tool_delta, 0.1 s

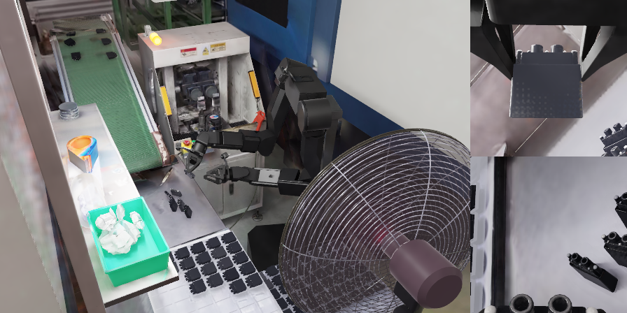R -211 1113 1509, -37 53 -77, -23 75 62, 47. L -126 1139 1513, -97 -12 -22, -23 74 63, 77. Camera 1235, 0 56 83, 100 0 0

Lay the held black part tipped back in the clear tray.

R500506498499500500489 L500500500500500500499
